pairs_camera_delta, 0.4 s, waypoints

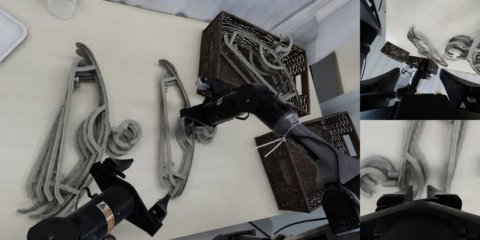R 33 4 743, -56 25 79, -82 -6 -57, 25. L -69 126 533, 42 -18 89, -74 -64 22, 100. Camera 684, 45 -27 -85

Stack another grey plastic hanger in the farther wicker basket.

R: position x=-21 y=+9 z=+28 rotation rx=+0.0 ry=-0.1 rz=-0.1 grip=+1 | L: position x=+0 y=+0 z=+0
